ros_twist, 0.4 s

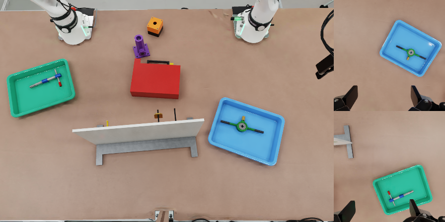R 514 -567 450, -4 0 -100, 3 -100 0, 89. L 542 517 486, 0 5 -100, 13 -99 -5, 90. Camera 850 35 1043, -33 -1 -94, 0 100 -1

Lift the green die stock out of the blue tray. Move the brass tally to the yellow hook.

right_twist: {linear: {x: 0.009, y: 0.094, z: -0.039}, angular: {x: 0.02, y: -0.22, z: 0.00}}
right_gripper: {position: 0.052}
left_twist: {linear: {x: 0.009, y: -0.012, z: -0.069}, angular: {x: 0.00, y: 0.02, z: -0.32}}
left_gripper: {position: 0.047}
